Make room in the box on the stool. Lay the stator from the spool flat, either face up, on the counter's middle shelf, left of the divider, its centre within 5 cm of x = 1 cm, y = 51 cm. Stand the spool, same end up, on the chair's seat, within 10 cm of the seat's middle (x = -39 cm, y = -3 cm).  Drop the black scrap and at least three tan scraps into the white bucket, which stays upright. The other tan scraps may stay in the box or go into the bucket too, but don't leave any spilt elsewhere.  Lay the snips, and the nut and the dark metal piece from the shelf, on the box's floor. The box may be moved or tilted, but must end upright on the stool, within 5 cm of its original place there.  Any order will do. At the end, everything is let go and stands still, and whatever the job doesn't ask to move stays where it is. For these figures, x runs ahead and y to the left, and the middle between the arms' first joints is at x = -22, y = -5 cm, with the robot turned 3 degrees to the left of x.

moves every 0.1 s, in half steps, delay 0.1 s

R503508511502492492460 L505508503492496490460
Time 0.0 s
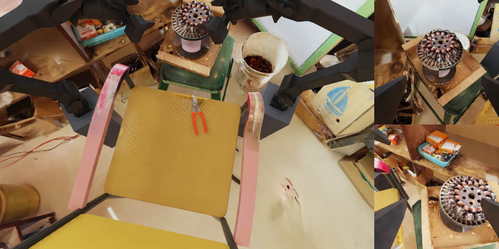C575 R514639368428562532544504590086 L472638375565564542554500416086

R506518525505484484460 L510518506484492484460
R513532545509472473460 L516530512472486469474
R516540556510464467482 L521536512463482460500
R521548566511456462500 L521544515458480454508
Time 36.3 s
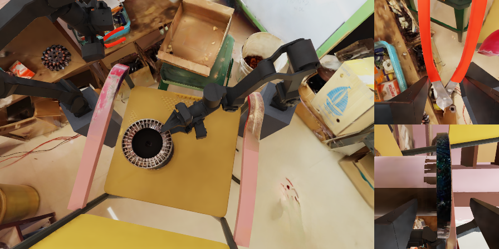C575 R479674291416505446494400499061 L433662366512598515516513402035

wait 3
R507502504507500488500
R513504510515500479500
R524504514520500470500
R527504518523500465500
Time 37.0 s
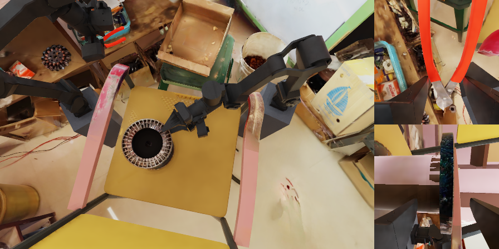C575 R482675293418521447481402491061 L433662366512598515516513402035

R532494521523500465500
R535494523523500465500
R540484526523500465500
R544474528523500465500
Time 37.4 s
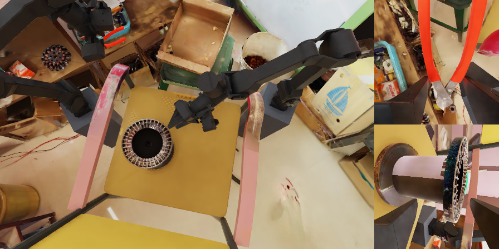C575 R490674298427549452458413476061 L433662366512598515516513402035

R548470533523500465465
R549470538522500462465
R542494574517508456479
R536520607512514452500
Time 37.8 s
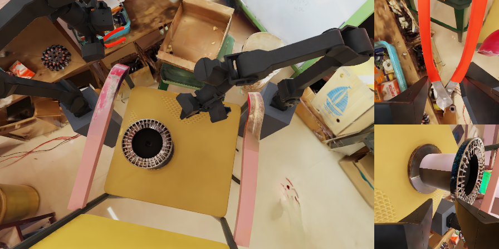C575 R500669308443573462436432465022 L433662366512598515516513402035

R534538627511516451500
R536540628508514451500
R537538626507514453500
R537538626507516453500
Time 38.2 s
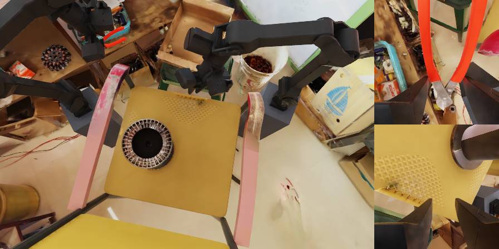C575 R508676334467590472414459470027 L433662366512598515516513402035

R538536625506516455500
R540534626506516455500
R543536628505516456500
R544536626505516456500
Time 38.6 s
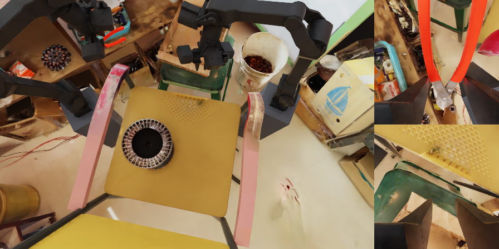C575 R516683359495597477403490479027 L433662366512598515516513402035

R543544616506514459500
R544550610506514462500
R526556566504508477500
R511558528502504492500
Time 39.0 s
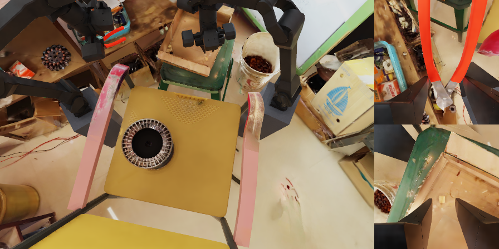C575 R526692380517597480402515489027 L433662366512598515516513402035

R500536504
R500512500
hold
hold
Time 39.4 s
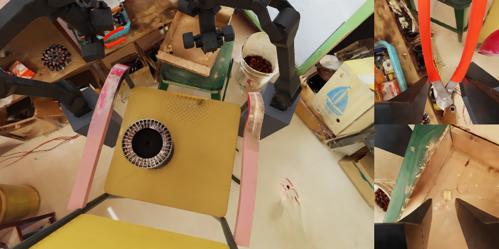C575 R525697380516597481402514488027 L433662366512598515516513402035

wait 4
R495524501507500500500
R491546504513498501500
R492552502511498502500
R496548502
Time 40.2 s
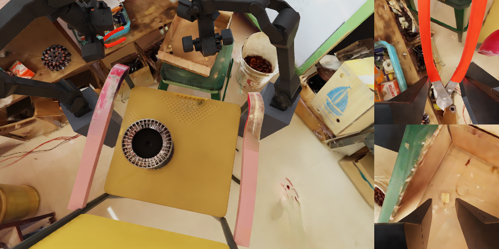C575 R523704381515598488402514488027 L433662366512598515516513402035

R502536501
R500528500
R500518500
R500512500
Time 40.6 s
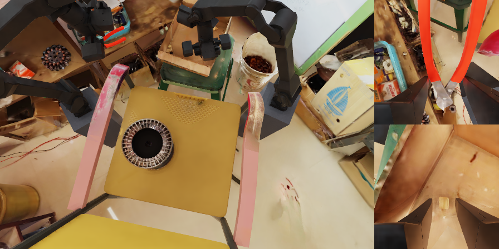C575 R524709380516598487402514488027 L433662366512598515516513402035

R500506500
R503504499
R503504499
hold
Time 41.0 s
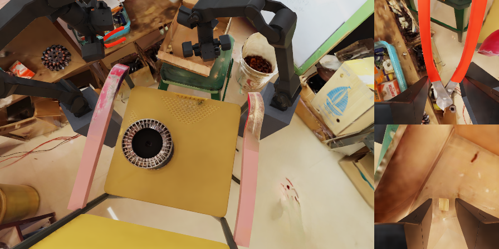C575 R524709380515598487402514488027 L433662366512598515516513402035

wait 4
R502504501
R500508500
R503508499
R503504499
R503504499
R501506498
R503506499
R501504498
R503504499
R503506499
R503506499
R503504499
R501504498
R503506499
R500504500
R503504499
R501502498
R503500499
R503502499501500498495
R503502499501500498495
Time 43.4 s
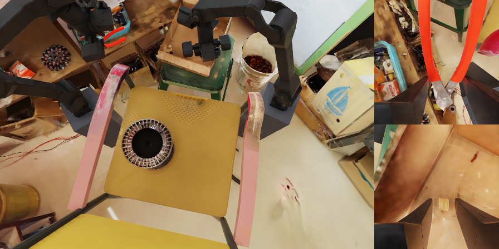C575 R524709380515598487402514488024 L433662366512598515516513402035

R501502498498500499492
R502502501498500499492
R500502500500500500495
R500502500501500498495
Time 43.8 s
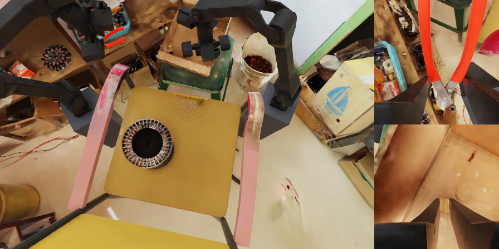C575 R523710380515598487402513488012 L433662366512598515516513402035

R502502501500500500495
R500500500500500500495
R501474498500500500495
R501448498500500500495
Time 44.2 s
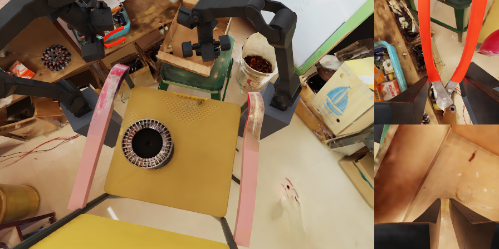C575 R524709380516598487402514488008 L433662366512598515516513402035

R500436500500500500495
R499436502500500500506
R499462502
R497484501
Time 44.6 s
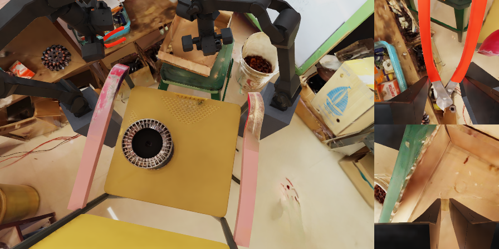C575 R524698380517598487402516488008 L433662366512598515516513402035

hold
hold
hold
hold
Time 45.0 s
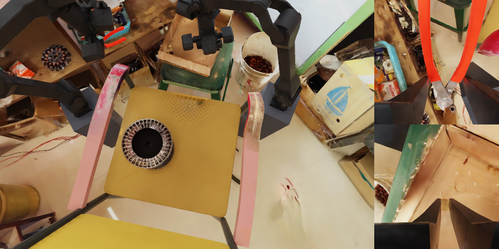C575 R524698380516598487402515488008 L433662366512598515516513402035

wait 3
R510484515502512504500
R518468532508524507500
R535448551511538509500
R547438562513548510500
R552452554511544509500
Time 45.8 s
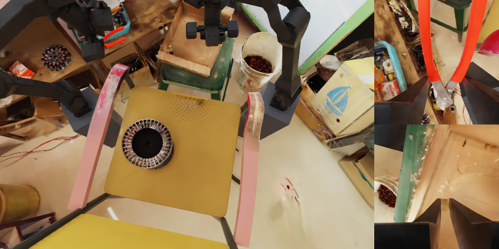C575 R530689389508599491401509512008 L433662366512598515516513402035

R549470538509534505500
R544486524504526500500
R541492524503524502500
R566504534505534503500
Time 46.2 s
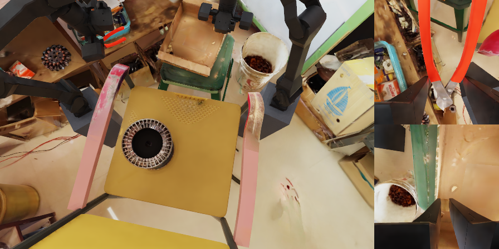C575 R540684395505600494406507533008 L433662366512598515516513402035

R590514544506546501500
R604530548506552501500
R605544546508552502500
R605558543508550502500
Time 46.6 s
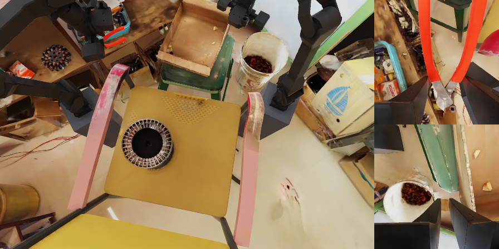C575 R557688402502600497419503559008 L433662366512598515516513402035

R603564542509548501500
R602568540508548502500
R599572537508546502500
R601574534508546502500
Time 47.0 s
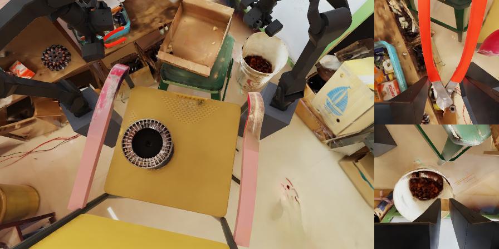C575 R580703410501600503447497585008 L433662366512598515516513402035

R599576533511546502500
R596572531511546502500
R595570528511544502500
R574556520508534502500
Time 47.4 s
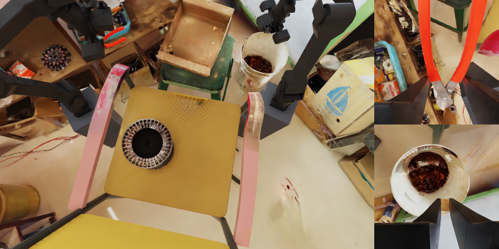C575 R597716414501600509472491596008 L433662366512598515516513402035

R553542513506524501500
R525520505503512502519
R509506501502504501519
R500502500500500500511
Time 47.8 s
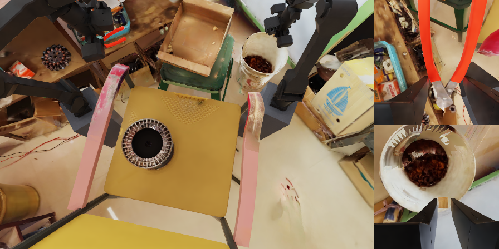C575 R606723416502599513487487598029 L433662366512598515516513402035

hold
hold
hold
hold
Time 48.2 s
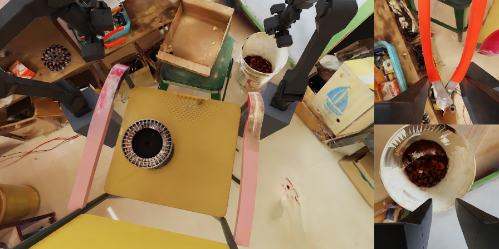C575 R606723416502599513487487598026 L433662366512598515516513402035

hold
hold
R480482495496496502500
R457468491494494503500
R425444488490488506500
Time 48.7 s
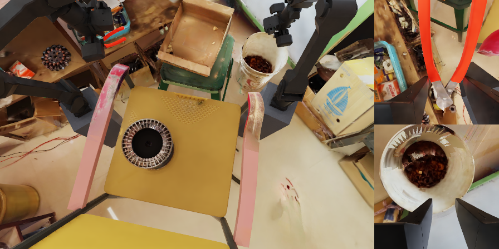C575 R602720416501599511485489598026 L433662366512598515516513402035

R407430484488484509500
R397422481488480509500
R397422478488480509500
R396422476489482507500
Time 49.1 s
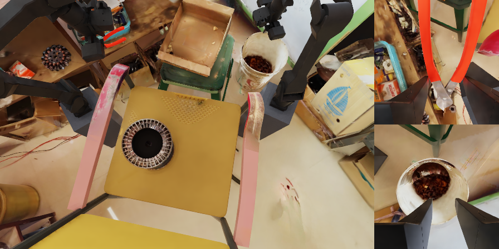C575 R583706412495600502473497596026 L433662366512598515516513402035

R395424473489482507500
R393428472489482507500
R391430473489482507500
R388442469489482507500
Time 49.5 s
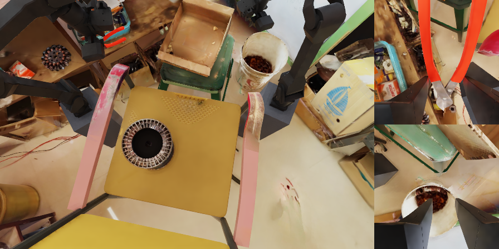C575 R564693408491599494462502593026 L433662366512598515516513402035

R383452466490482508500
R380466464490482508500
R377474464492480509500
R376486459494480510500
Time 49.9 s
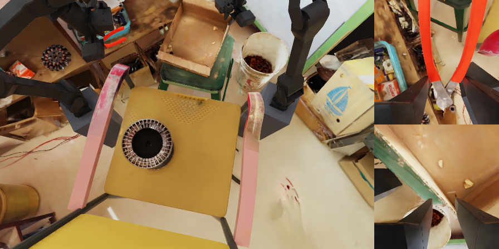C575 R540685402487598486451506587026 L433662366512598515516513402035

R377494457494482510500
R378500455496484511500
R380504452499484513500
R379506449500484516500
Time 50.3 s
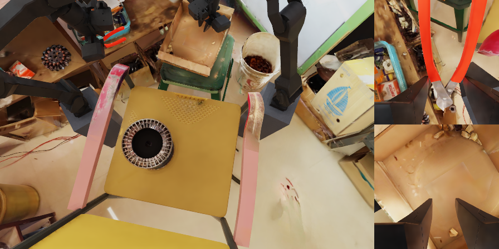C575 R516684394483597481440505580026 L433662366512598515516513402035

R379508449500484516500
R388522450500484516500
R397534451502486515500
R437546472501492510500
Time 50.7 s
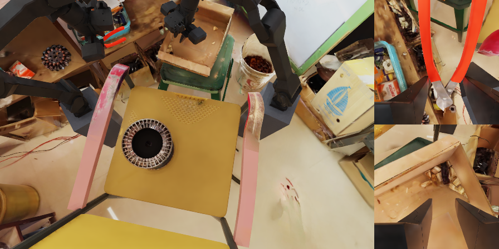C575 R490690383473594479431497572026 L433662366512598515516513402035

R472552488
R496534500
R498512499
hold
